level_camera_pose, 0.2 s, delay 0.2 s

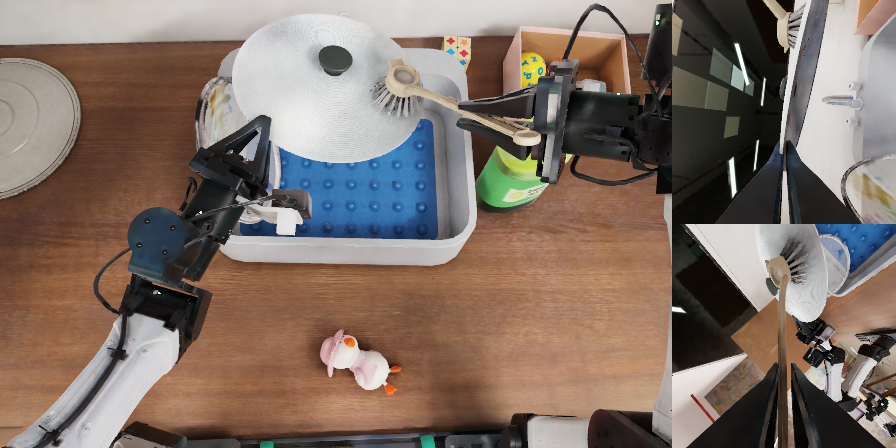R 132 464 293, -89 34 31, 2 71 -71, 14. L -83 571 342, 47 -16 87, 10 99 13, 4. Camera 894, 1 93 36, 100 -1 0
R533616323411534531502571429014 L479643336547484587510599513004

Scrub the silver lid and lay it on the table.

R534617325411534531502570429000 L479643336547485587509599512000
